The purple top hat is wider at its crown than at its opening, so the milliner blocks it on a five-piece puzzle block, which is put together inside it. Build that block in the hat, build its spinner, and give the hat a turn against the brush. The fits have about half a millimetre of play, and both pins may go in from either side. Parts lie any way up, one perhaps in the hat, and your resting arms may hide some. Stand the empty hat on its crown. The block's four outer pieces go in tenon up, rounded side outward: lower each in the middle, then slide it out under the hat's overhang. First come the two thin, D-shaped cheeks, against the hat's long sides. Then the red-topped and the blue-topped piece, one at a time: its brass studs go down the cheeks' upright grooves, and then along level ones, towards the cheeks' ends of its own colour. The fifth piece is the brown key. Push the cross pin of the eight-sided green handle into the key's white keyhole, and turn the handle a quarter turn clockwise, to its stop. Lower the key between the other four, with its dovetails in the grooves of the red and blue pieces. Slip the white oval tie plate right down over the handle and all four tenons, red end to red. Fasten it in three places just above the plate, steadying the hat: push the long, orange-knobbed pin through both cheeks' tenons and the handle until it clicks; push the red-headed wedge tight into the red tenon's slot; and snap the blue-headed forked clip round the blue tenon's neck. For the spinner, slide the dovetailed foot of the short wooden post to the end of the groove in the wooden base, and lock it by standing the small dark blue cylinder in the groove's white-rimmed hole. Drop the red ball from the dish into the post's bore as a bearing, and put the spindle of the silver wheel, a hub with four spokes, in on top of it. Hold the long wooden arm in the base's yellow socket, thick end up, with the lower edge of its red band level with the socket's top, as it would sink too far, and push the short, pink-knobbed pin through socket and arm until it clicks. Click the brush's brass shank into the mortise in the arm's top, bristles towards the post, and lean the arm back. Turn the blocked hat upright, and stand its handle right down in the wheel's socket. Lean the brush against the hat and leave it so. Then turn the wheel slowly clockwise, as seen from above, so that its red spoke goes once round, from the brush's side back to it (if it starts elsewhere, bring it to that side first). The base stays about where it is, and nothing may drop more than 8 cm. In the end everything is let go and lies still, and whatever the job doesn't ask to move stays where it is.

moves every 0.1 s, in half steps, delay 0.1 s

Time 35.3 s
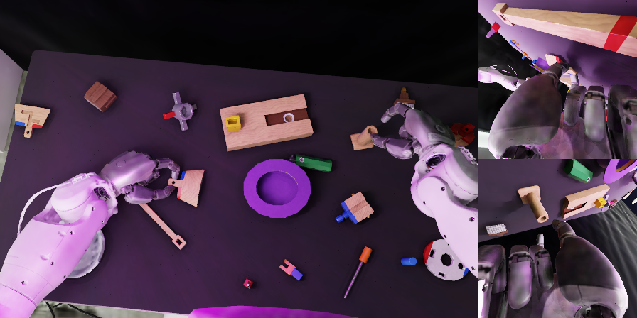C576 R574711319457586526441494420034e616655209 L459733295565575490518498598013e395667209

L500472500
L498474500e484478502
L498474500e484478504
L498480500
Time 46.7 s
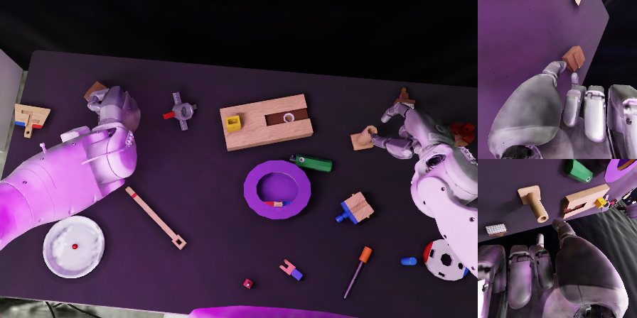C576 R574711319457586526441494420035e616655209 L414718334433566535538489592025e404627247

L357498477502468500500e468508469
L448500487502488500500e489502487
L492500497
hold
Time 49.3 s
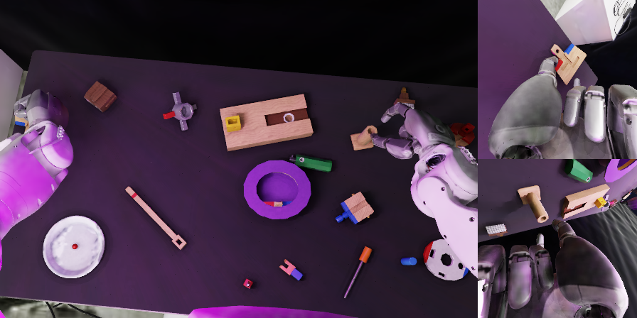C576 R574711319457586526441494420035e616655209 L376730334427564522518488598061e403638244

L498508500
L500506500
L500506500500500498489
L502510500500500498489
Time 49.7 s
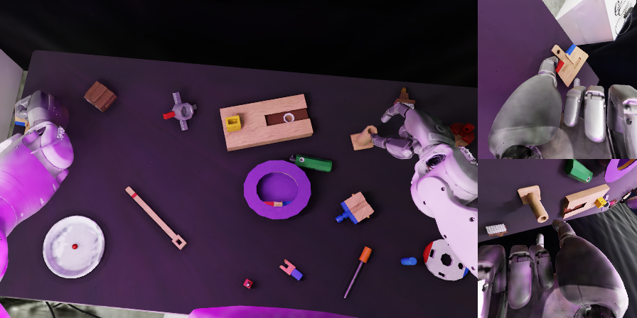C576 R574711319457586526441494420035e616655209 L376731334427565522518488598060e404640244

L502506500500500500460
L502502500500500500460
L500500500500500500460
L500500500500500500460
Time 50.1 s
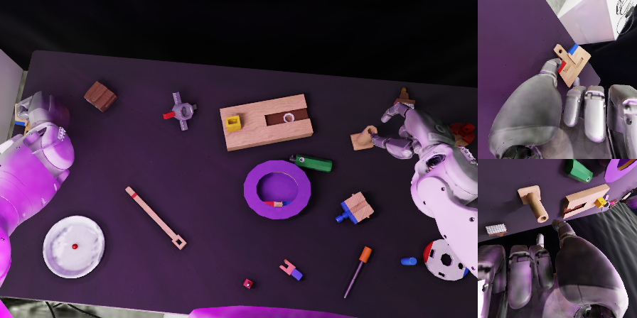C576 R574711319457586526441494420035e616655209 L376732334427565521518488598047e404640244

L500500500500500500460
L500492500
L500484500
L498476502e483490488
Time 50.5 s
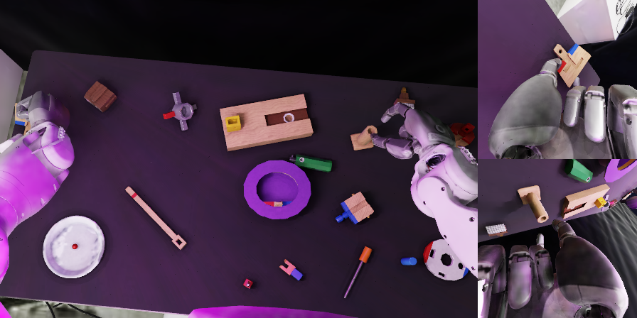C576 R574711319457586526441494420035e616655209 L376731334427565521518488598047e404640244

L498472500e480488486
L498474498
L500472500
L500472500
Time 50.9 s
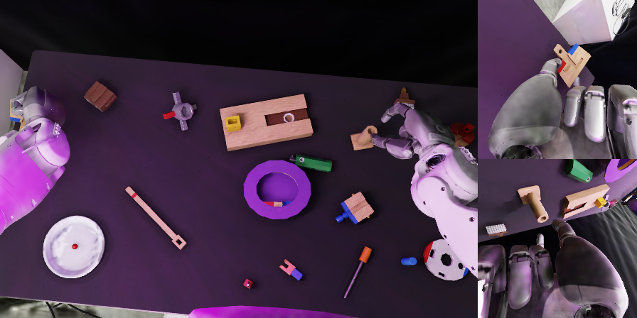C576 R574711319457586526441494420035e616655209 L376725334427565522518488598047e401637242

L498480500
L498492500
hold
hold
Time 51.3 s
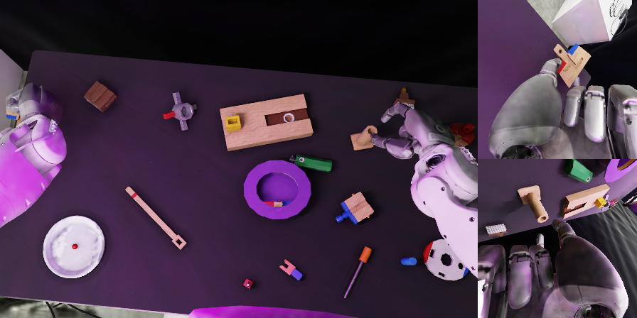C576 R574711319457586526441494420035e616655209 L376722334427565521518488598047e399633240

hold
L508494499500498496490e496494498
L532480501498496486490e489482491
L563458501499494476490e480470484
L588436498501496468490e473460475
L606418497500498462490e470458467
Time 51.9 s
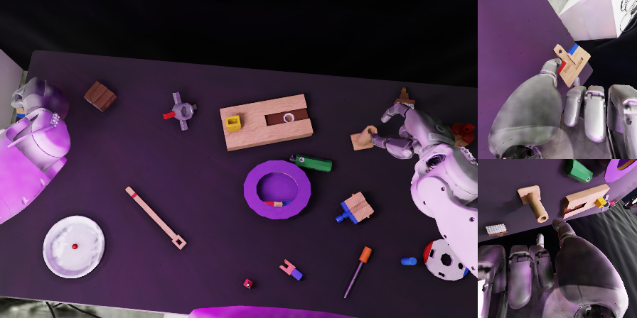C576 R574711319457586526441494420035e616655209 L389714334438576519513486598047e395629237

L616406491500502462490e472462465
L609406486500506466490e474468465
L587420485499506474490e481478470
L553450488500504486490e488488481
